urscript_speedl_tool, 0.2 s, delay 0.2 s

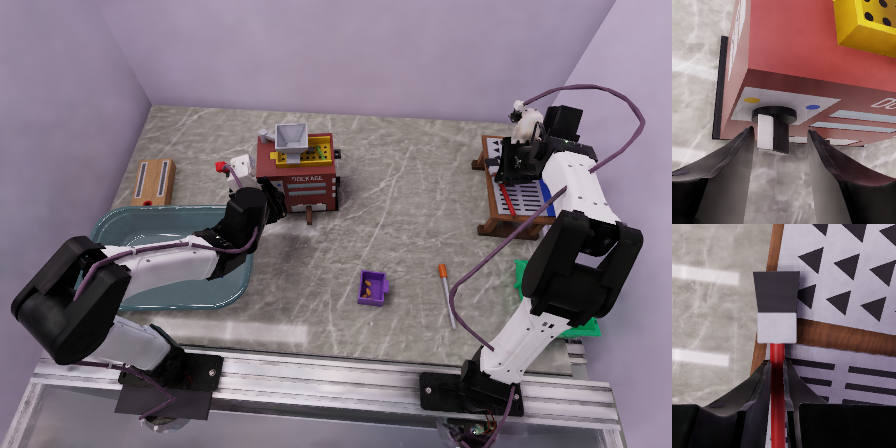R 389 718 539, -8 78 62, 100 4 8, 9. L -142 734 491, 8 34 94, 94 -35 5, 36. Camera 849, 1 87 50, 100 -1 0

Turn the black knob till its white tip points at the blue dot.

speedl(in_tool([-0.053, -0.105, -0.019, 0.07, 0.02, -0.08]), a=5) # right
rq_move(255) # right
speedl(in_tool([-0.001, 0.000, 0.001, 0.00, 0.00, 0.00]), a=5) # left
rq_move(148) # left
